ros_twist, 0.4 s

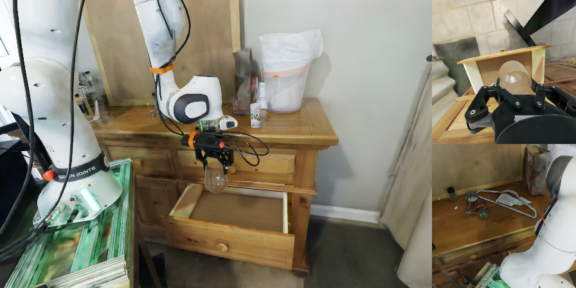R 382 44 -97, -2 0 -100, -71 70 1, 77. Camera 218 -586 349, 24 86 -46, 94 -32 -10

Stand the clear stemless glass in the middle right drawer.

twist: {linear: {x: 0.015, y: -0.009, z: -0.121}, angular: {x: 0.00, y: 0.01, z: -0.02}}
gripper: {position: 0.037}
